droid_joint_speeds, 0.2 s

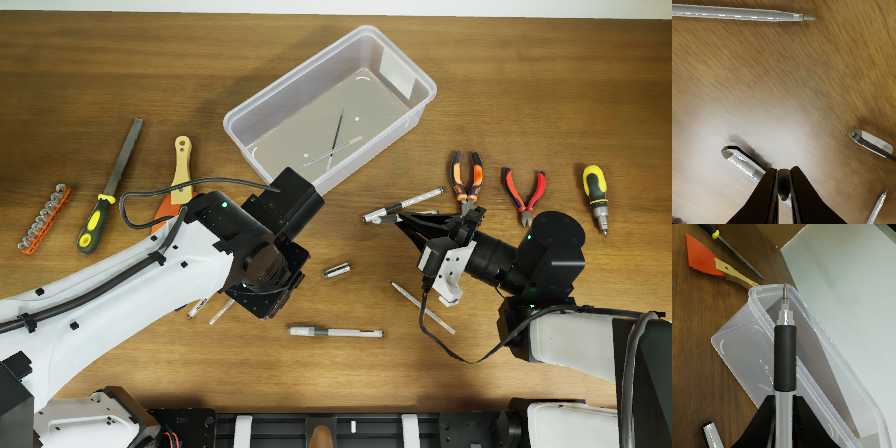R joints -1 86 10 59 -59 -63, 276 -104 141, 50 86 -15, 63 -24 74, 10. L joints -40 89 52 -48 6 -95, 197 65 74, 0 -15 -99, 82 -56 9, 7. Camera 39 -1 747, 36 -1 -93, 1 -100 1

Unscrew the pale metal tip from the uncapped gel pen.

[0.00, 0.00, 0.00, 0.00, 0.00, 0.00, 1.00, 0.00, 0.30, -0.19, 0.28, -0.10, -0.01, 1.00]
